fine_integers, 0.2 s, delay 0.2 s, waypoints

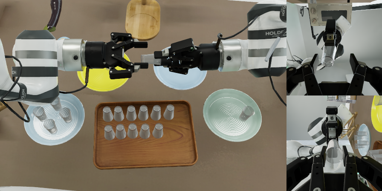R 467 -23 196, -11 99 -3, 1 -3 -100, 33. L 474 11 199, 8 -100 0, 100 8 2, 68. Camera -16 3 850, 49 1 -87, 6 -100 2
46657,-2344,19562,-15965,-871,798,3336,47418,1121,19902,11566,12287,-11333,6764

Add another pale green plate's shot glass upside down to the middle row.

47527,-1777,19347,-15764,-613,690,19,47347,1378,19436,11541,12493,-11418,6783
